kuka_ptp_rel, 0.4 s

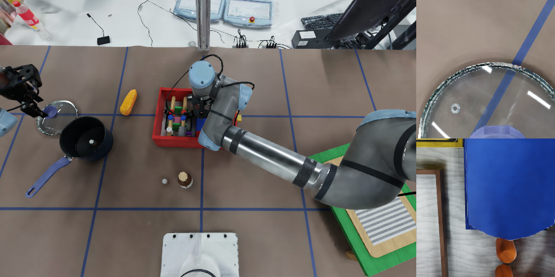R joints 36 -28 51 -68 100 -113, 644 -11 32, 26 -1 -97, 4 100 0, 20. L joints -68 -103 -79 -110 -132 30, 585 633 92, 0 0 -100, -87 -49 0, 76. Camera 188 -20 788, 36 -1 -93, 0 -100 1

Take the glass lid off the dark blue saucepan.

R: PTP_REL {A1 -0.01, A2 0.03, A3 -0.03, A4 0.00, A5 -0.03, A6 0.13}
R: GRIP(34.9)
